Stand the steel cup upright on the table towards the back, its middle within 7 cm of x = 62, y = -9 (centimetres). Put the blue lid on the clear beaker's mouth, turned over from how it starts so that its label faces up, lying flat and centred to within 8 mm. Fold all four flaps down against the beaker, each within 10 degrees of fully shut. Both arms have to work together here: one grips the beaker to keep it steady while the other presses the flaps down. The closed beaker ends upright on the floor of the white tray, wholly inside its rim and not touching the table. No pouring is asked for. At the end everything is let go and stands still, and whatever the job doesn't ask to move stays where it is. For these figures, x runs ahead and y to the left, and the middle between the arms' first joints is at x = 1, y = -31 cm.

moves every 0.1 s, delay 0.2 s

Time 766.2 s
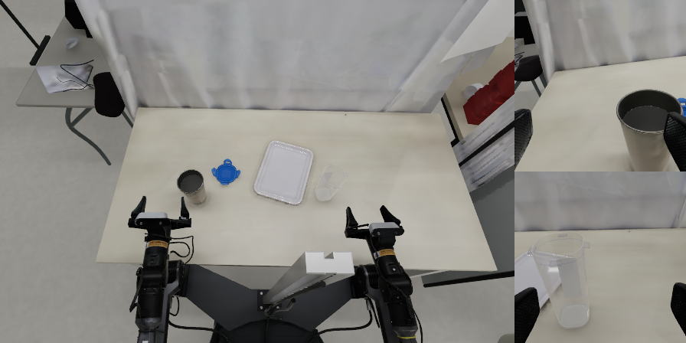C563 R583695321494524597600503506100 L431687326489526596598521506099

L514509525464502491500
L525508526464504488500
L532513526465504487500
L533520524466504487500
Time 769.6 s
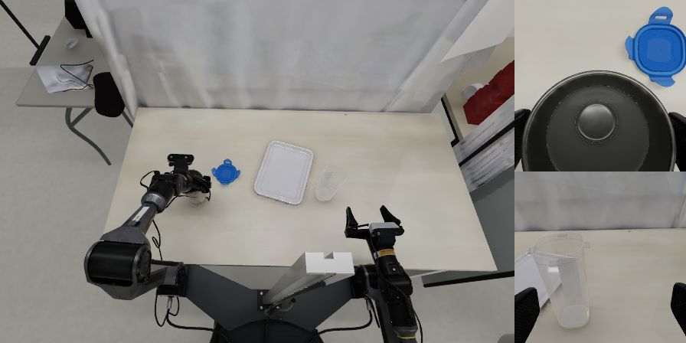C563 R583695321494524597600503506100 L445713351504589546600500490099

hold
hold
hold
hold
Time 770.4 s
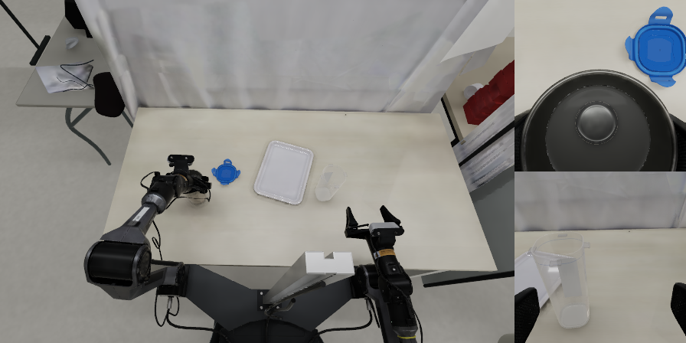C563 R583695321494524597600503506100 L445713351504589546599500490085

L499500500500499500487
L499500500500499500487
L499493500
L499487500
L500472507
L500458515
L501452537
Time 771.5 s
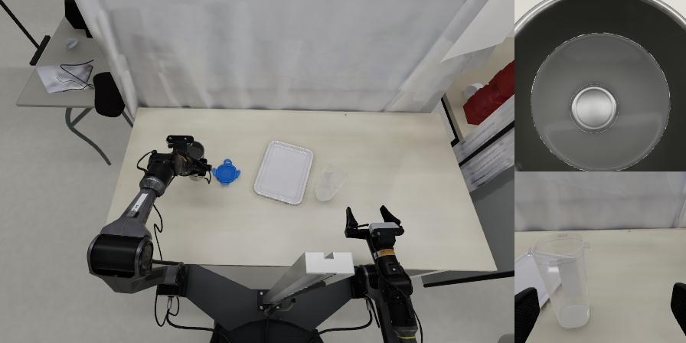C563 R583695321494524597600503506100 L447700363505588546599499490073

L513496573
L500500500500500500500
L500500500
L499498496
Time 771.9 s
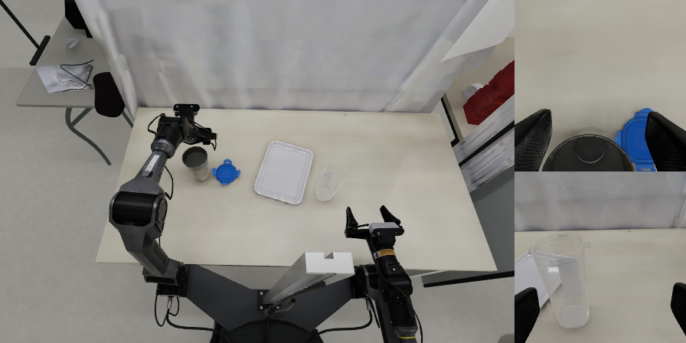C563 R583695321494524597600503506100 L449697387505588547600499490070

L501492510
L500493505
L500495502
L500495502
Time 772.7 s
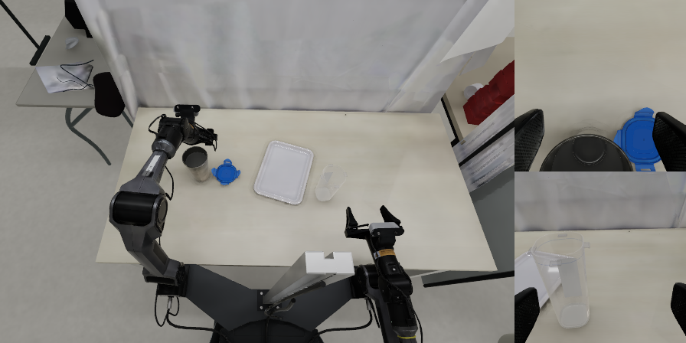C563 R583695321494524597600503506100 L449697386505588547600499490089

L488492451
L492506450499500501500
L496515463498500501500
L498516478498500500500
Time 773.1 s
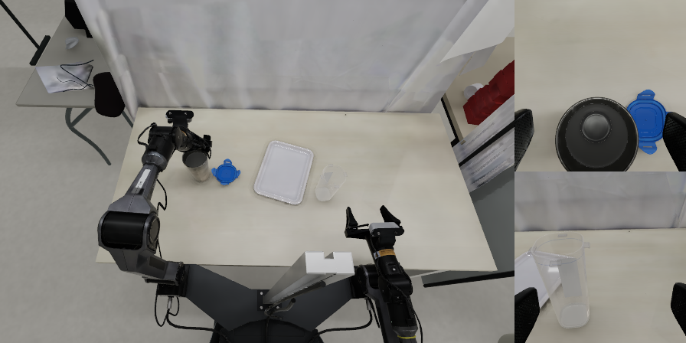C563 R583695321494524597600503506100 L446692374505587549600500490098

L499508491
L499501497
L500497499
L500496499
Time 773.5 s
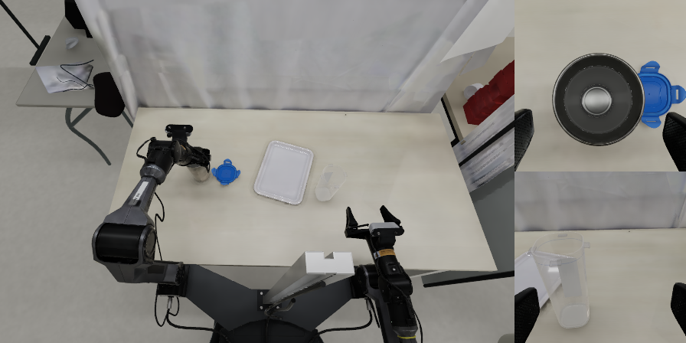C563 R583695321494524597600503506100 L445697367504589545600500490098

L500496499
L500496499
L500497499
hold
hold
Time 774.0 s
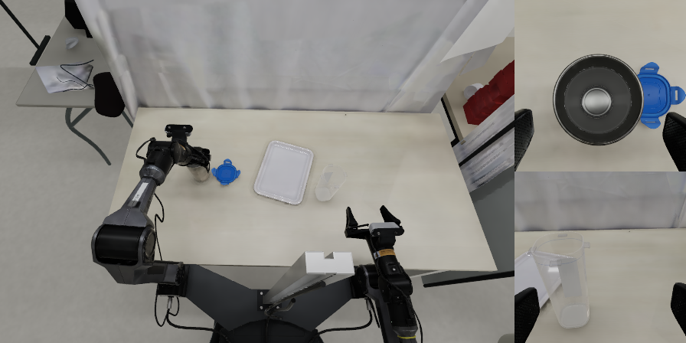C563 R583695321494524597600503506100 L445697367504589546600500490098

hold
hold
L500504502
L500508504
L500515508
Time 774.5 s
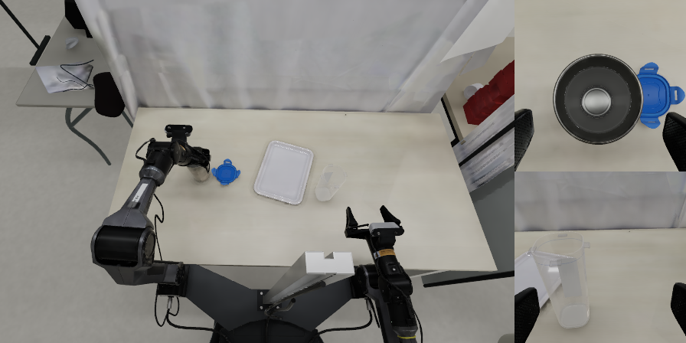C563 R583695321494524597600503506100 L445696367504588547600500490098

L501523511
L501530513
L501531514
L501530514
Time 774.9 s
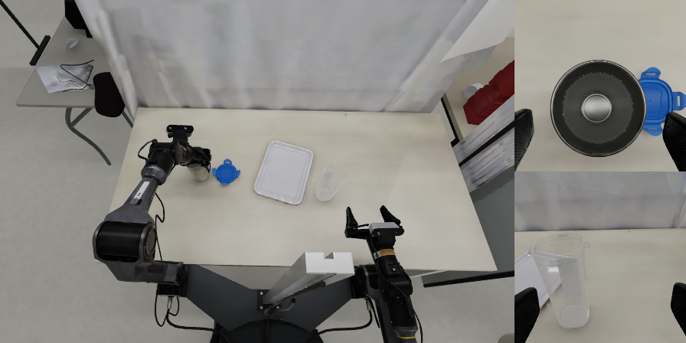C563 R583695321494524597600503506100 L446700369505588548600500490098

L501529514
L501523510
L501518507
L500512504
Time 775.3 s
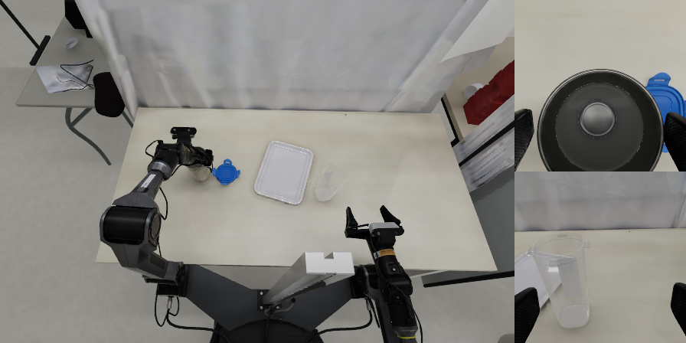C563 R583695321494524597600503506100 L446708373504588548600500490098

L500509502
L500507500
L500506500
L500506500
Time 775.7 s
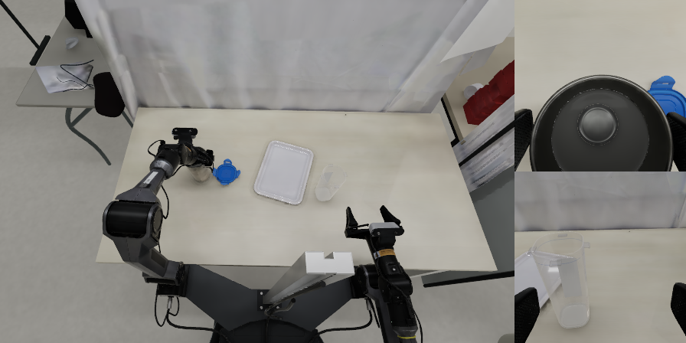C563 R583695321494524597600503506100 L446711375504588548600500490098

L500506499
L501505500
L500503500
hold
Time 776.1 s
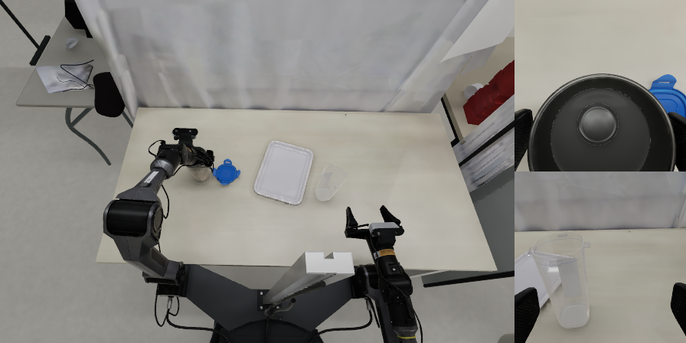C563 R583695321494524597600503506100 L446712375504588547600500490098

hold
hold
hold
L501499500500500500471
L500500500500500500471
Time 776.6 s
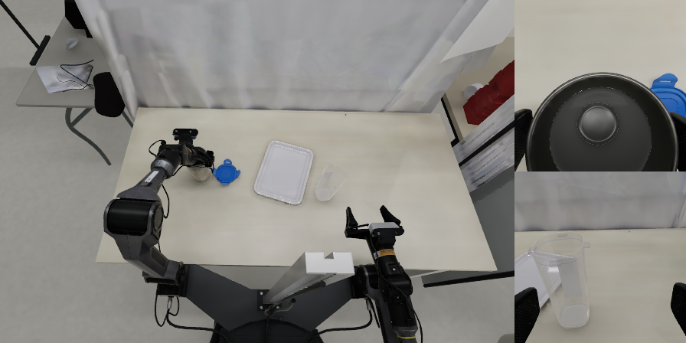C563 R583695321494524597600503506100 L446712375504588547600500490098

L500500500500500500484
L500500500500500501486
L500499500500500500486
L500500500500500500486
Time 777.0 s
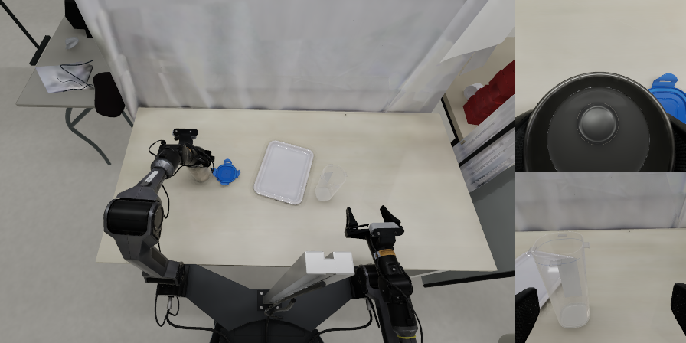C563 R583695321494524597600503506100 L446712375504588547600500490084

L501494500
L500487500
L499473505
L499458511
L498450530
L497450544502499501490
L502466556
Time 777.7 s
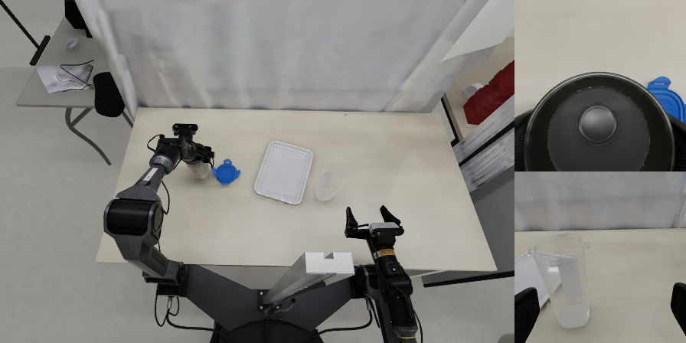C563 R583695321494524597600503506100 L446706377505589545599500490084

L508483561
L515498562
L521503561499500500490
L522505556
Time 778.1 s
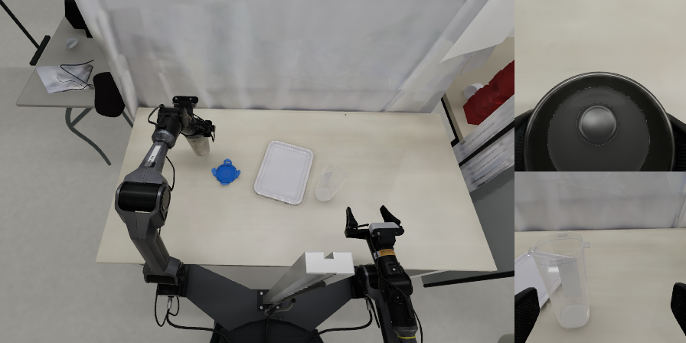C563 R583695321494524597600503506100 L448697397504588547600500491084

L521505551
L516509538
L513513526
L507515513
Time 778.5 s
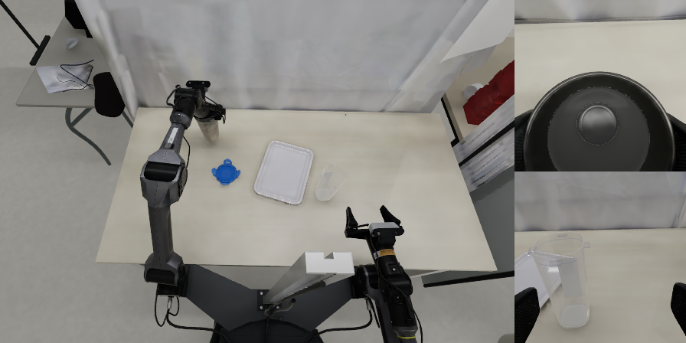C563 R583695321494524597600503506100 L455702416505589546600500490084

L503514505
L500510502
L499508503
L500503503
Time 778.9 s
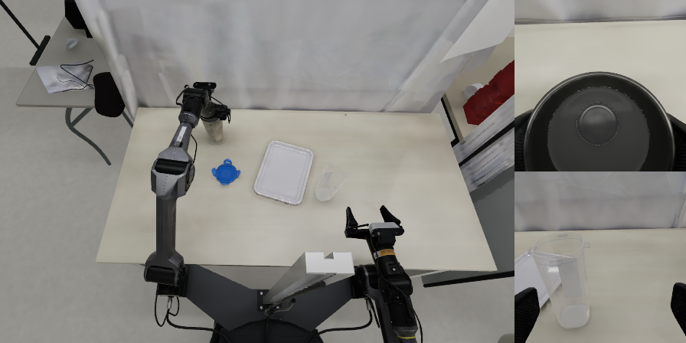C563 R583695321494524597600503506100 L458710420504590544600500490084

L500499503
L499498502
L499497500
L499497499
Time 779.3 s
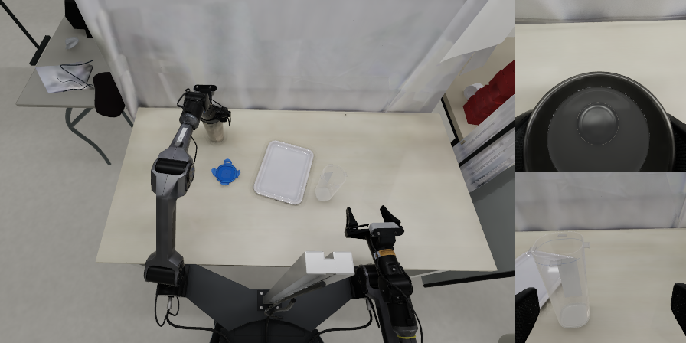C563 R583695321494524597600503506100 L458712421505589545600500490084

L499497499
L499497499
L499497499
L499498499
L499498499
L500498500
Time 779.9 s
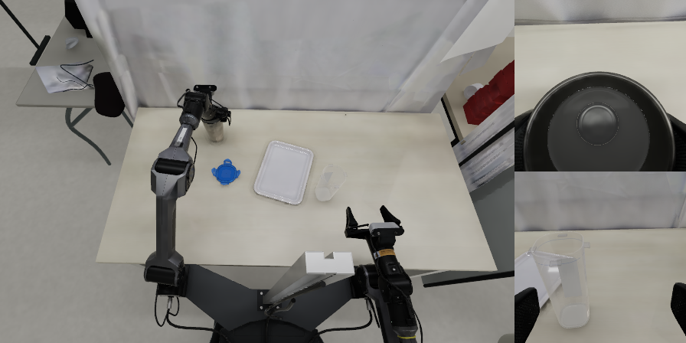C563 R583695321494524597600503506100 L458712421504589546600500491084

L500498500
L500498500
hold
hold
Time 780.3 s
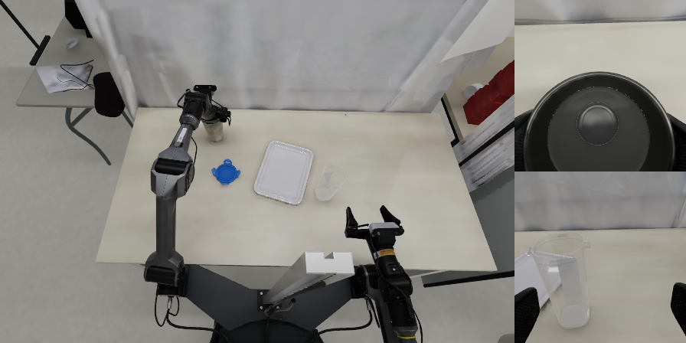C563 R583695321494524597600503506100 L457712421504589546600500491084

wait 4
L500499500500501500516
L500499500500501500516
L500499500500501500511
hold
hold
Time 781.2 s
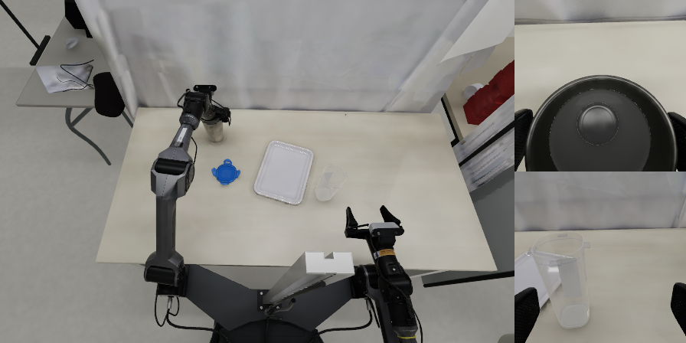C563 R583695321494524597600503506100 L457712421504589546600500491097

hold
hold
L500494497
L500488494
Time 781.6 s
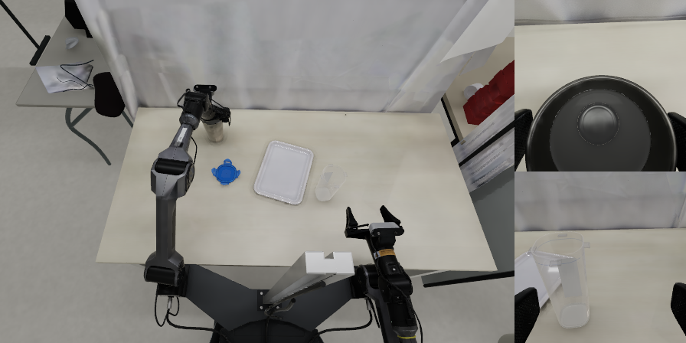C563 R583695321494524597600503506100 L457712421504589546599501490098

L499475483499501500500
L498465473498502501500
L496470455495509502500
L494479442492515504500
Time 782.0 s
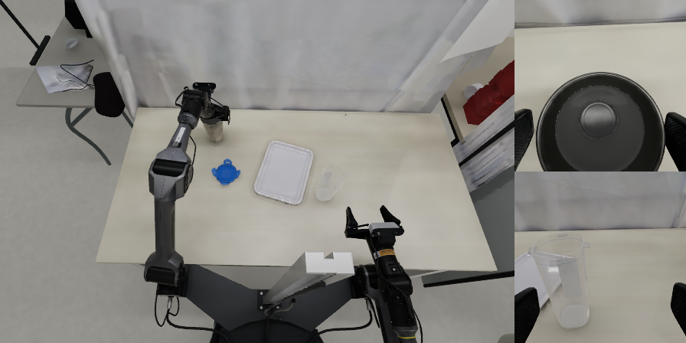C563 R583695321494524597600503506100 L457706419504589546599501489098

L496509435488522505500
L498535434485526506500
L512555441485530505500
L526562449488533503500
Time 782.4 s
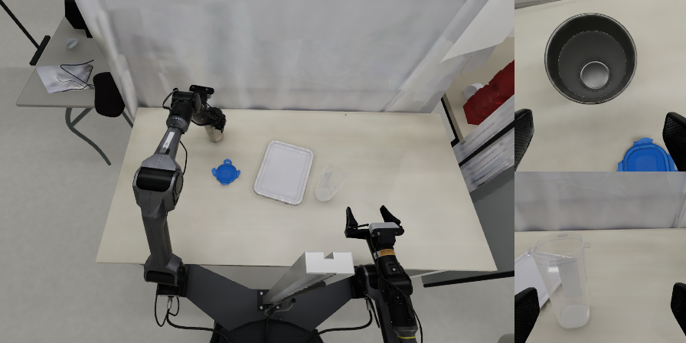C563 R583695321494524597600503506100 L456699400508592538596504471098

L533558454493534501500
L537551453496535500500
L527537461498527500500
L516526471500519500500
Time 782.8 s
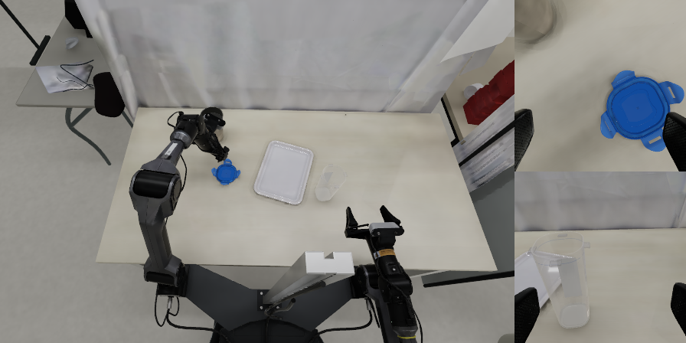C563 R583695321494524597600503506100 L463718382515597519579500438098

L507514485501509500500
L503507494501503499500
L502503498
L501503499
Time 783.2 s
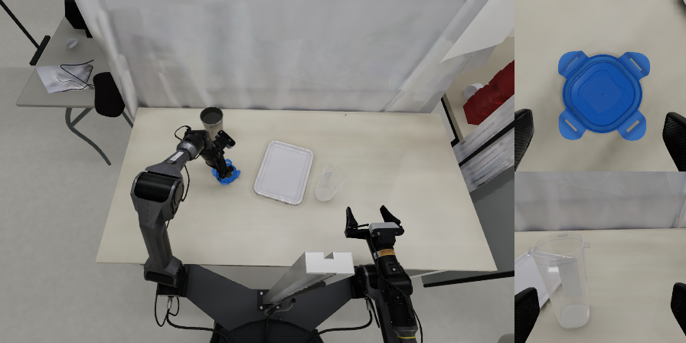C563 R583695321494524597600503506100 L468725372518597514563499423098

L500503498
L500504498
L500503499
hold
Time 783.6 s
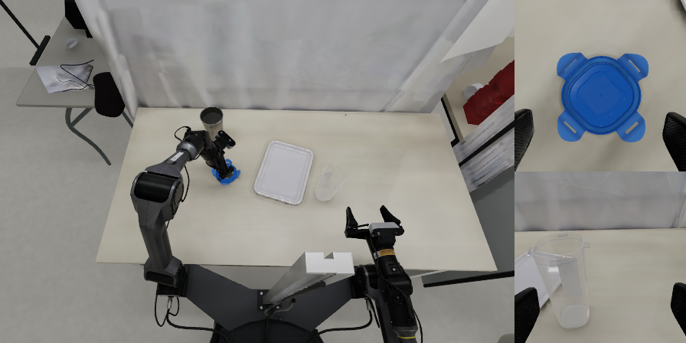C563 R583695321494524597600503506100 L468726372519597514564499423098

hold
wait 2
L500505499
L501510499
L502519500
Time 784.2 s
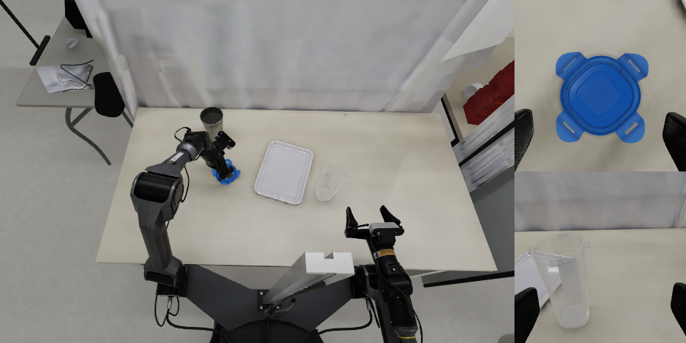C563 R583695321494524597600503506100 L468726372519597514564499423098

L504527501
L505531501
L505531501
L505528501
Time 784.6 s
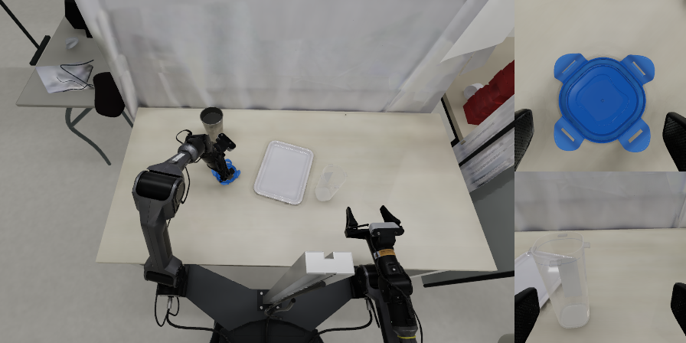C563 R583695321494524597600503506100 L469731373519597516564500423098

L505526502
L505521501
L504516500
L503510500
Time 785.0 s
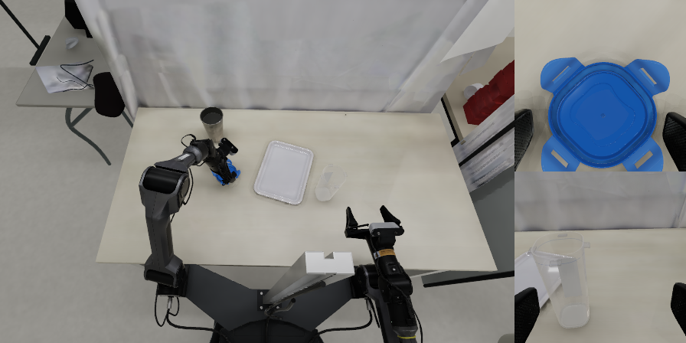C563 R583695321494524597600503506100 L470738373519597515564499423098

L502507499
L501505499
L501504499
L501505499
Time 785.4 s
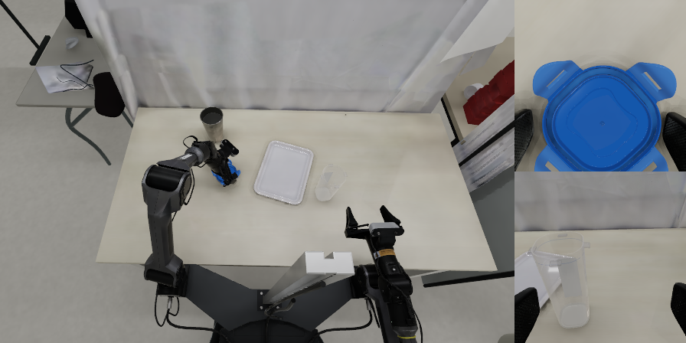C563 R583695321494524597600503506100 L470741374519597515564499423098

L501505499
L501504499
hold
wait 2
L501500501500500501481
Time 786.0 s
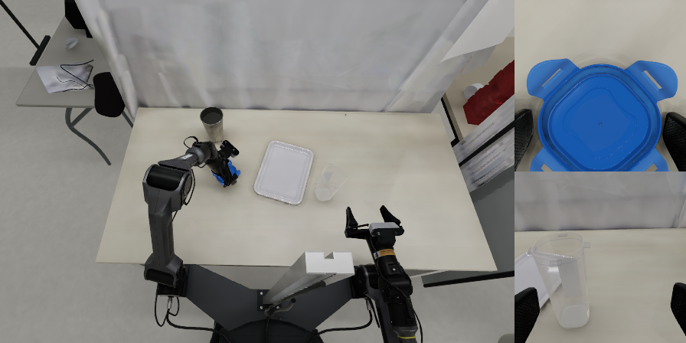C563 R583695321494524597600503506100 L470742373519597514564499423098

L500500501500500500481
L500500500500500500490
L499500500500500501493
L499500500500500500493
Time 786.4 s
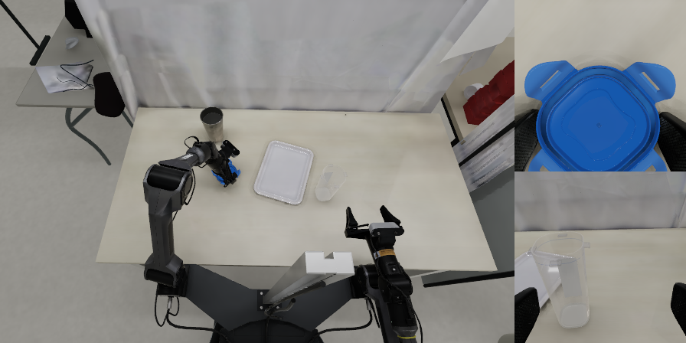C563 R583695321494524597600503506100 L471742373519597515564499423087

L499500500500500500493
L499493500
L499487500
L505470496502499499490
L511452494505497498490
R495496500497498503500 L525439485512494494490
R490492500494496506500 L536435474517491491490
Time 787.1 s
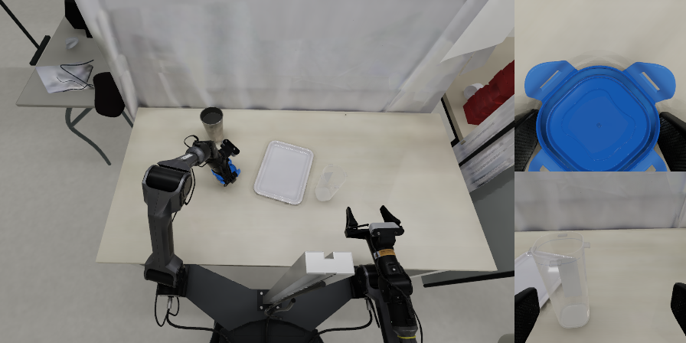C563 R583695321494524597600503506100 L471738374519597516564500424087

R476480501487491513500 L542434465522490485490
R464469502481487519500 L543432464526489481490
R451461502477484524500 L538430464528490475490
R444458502474483526500 L535429464528490471490
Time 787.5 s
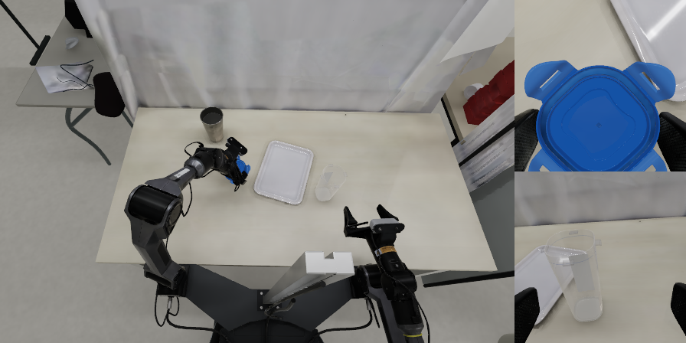C563 R578692321486533593599512511100 L483718365527590535570506429087

R439457502472483526500 L527429465527494468490
R436456501471484526500 L523429465525496465490
R433455501470484526500 L514431468524499465490
R454470500480489517500 L508450478516501473490
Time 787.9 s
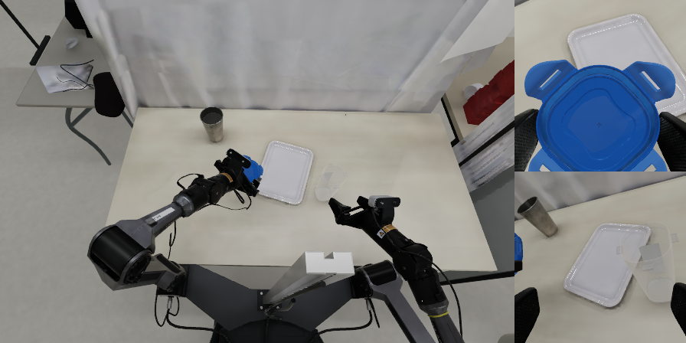C563 R561678322458549576588543521100 L495697352546565561578504437087

R452468499480488517500 L507450475516504472490
R445463499477486519500 L504445469518507470490
R432453499472483523500 L500435463520508464490
R428448498470482525500 L495429461520510462490
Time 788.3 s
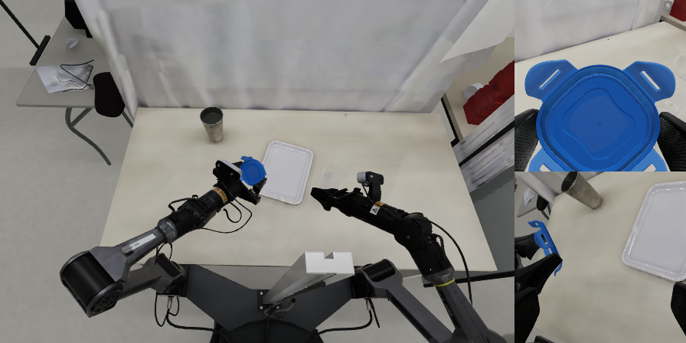C563 R544667323437555555573566517100 L498681343562535570577492437087

R428447498470482525500 L492427458520511462490
R431448498471482524500 L487429457520513463490
R434450498471482523500 L482432456519513464490
R450459497478485518500 L484446463515511472490
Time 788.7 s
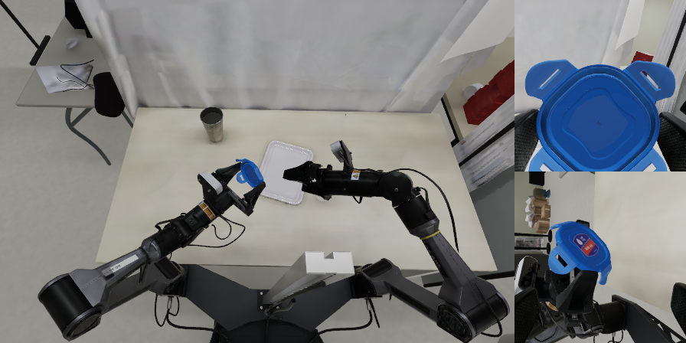C563 R521652325416549523551586502100 L497660332574493567564478426087

R465469496484488514500 L487460471512509479490
R482482496491493508500 L490478484507504488490
R491489496496496504500 L494489491504502494490
R497493496499497502500 L496494495502501497490
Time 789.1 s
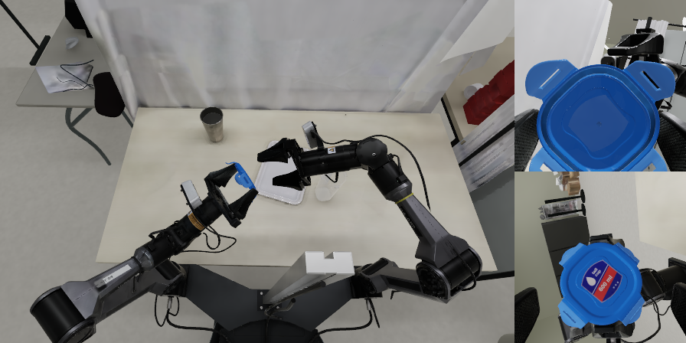C563 R505641326406535501534593486100 L493644321575462555548473416087

R498495496 L496496497
R499496496 L496496496
R499496497 L496496496
R499496497 L497497497
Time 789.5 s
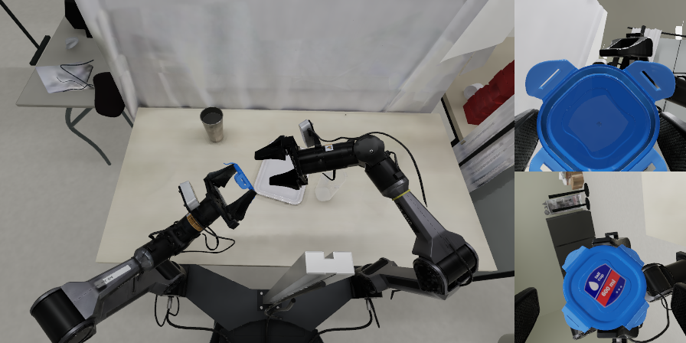C563 R504640326406533499533593484100 L493643320574459553546473415087

R499497498 L499498499
hold
hold
hold
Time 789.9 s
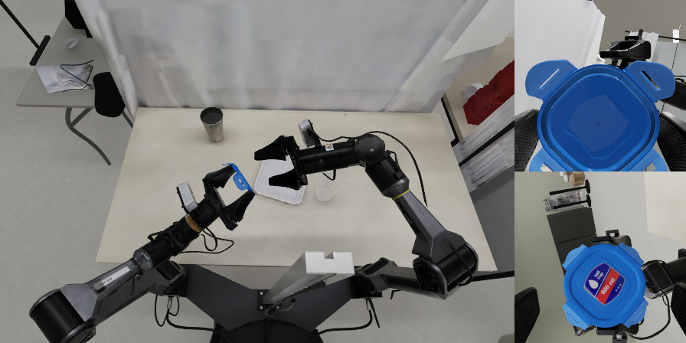C563 R503639325405532497532593485100 L492642320574458553545473415087

hold
R496502499
R492503498
R485505497500499500500
R478507498
R477508499
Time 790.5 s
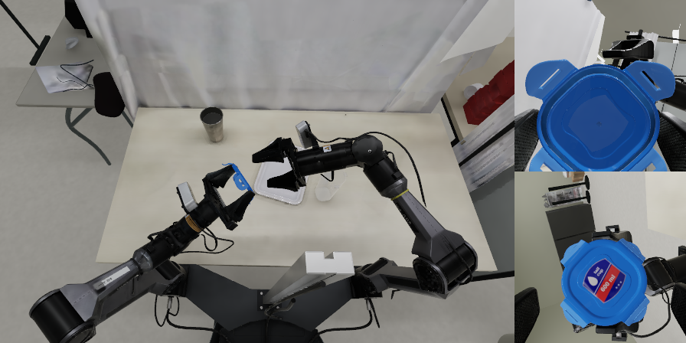C563 R502639323405532495533593485100 L492642320574457553545473415087

R478507500501502501500
R481507500
R483507500
R487507501
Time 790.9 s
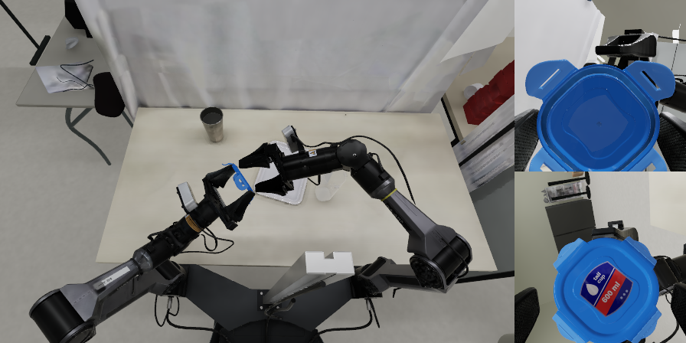C563 R494641321405532493532594486100 L492642320574457553545473415087

R491507502
R495506503
R498505504
R500505504
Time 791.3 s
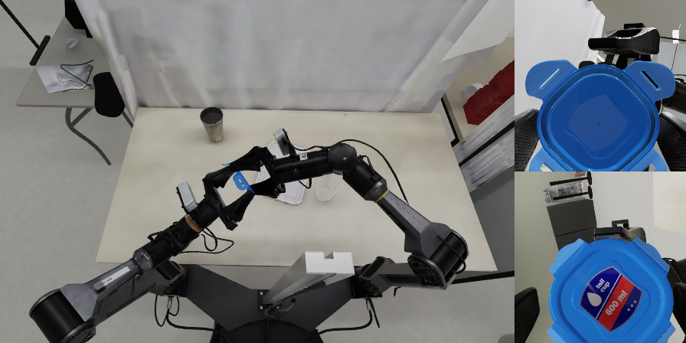C563 R490642320405531494531594487100 L492642320574457553545473415087

R500505505
R500505504
R501505504
R501505504
R501503502
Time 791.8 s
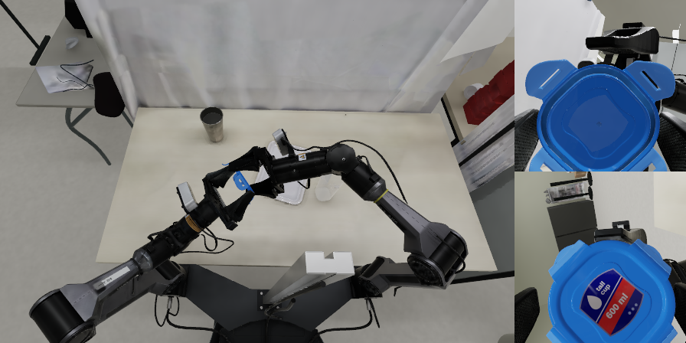C563 R489642320405531494531594487100 L492642320574457553545473415087

R501502502
hold
hold
hold
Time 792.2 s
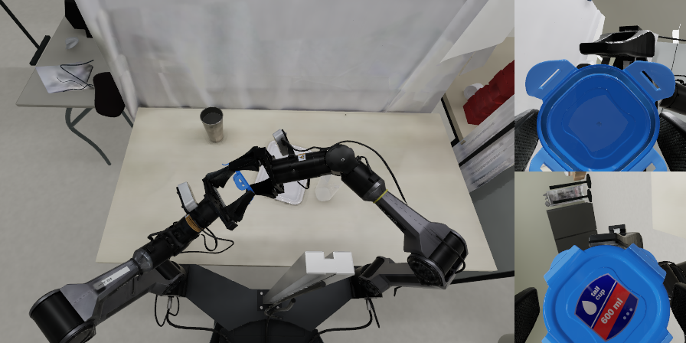C563 R489643321405531495532594486100 L492642320574457553545473415087

hold
R500500500500500500481
R500500499500500500481
R500499499500500500490
R500499500500500500493
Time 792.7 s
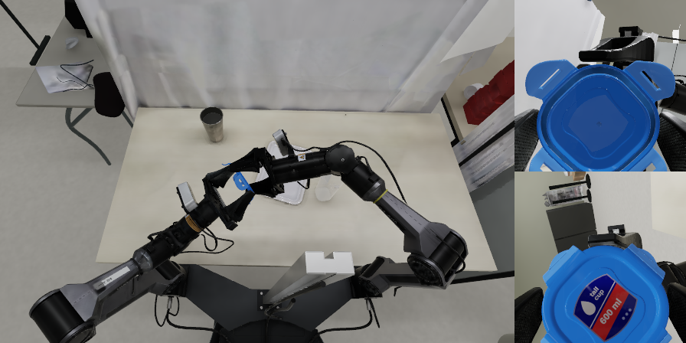C563 R489643321405532495532594486089 L492642320574457553545473415087

R500499500500500500493
R500499500500500500493
L500500500500500501514
L500500500500500500513
L500501500500500500509
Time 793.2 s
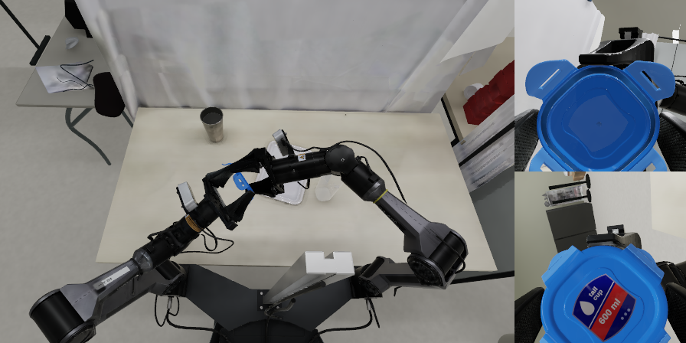C563 R489644321405532495532594486088 L492642320574457553545473415088

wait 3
R505497503
R511496507
R524500512505499498490
R535504515509498496490
